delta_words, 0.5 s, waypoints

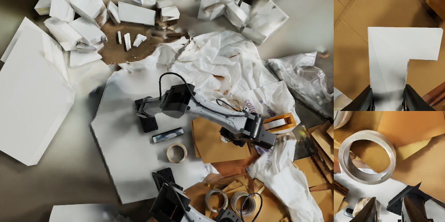R 190 933 -179, -11 98 19, -63 8 -78, 26. L 256 949 131, -1 100 9, 81 6 -58, 31. Camera 1113, 0 97 23, 100 0 0

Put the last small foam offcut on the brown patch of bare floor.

R right 0 open 1 L up 13 tipnear 1 tipright 1 close 6
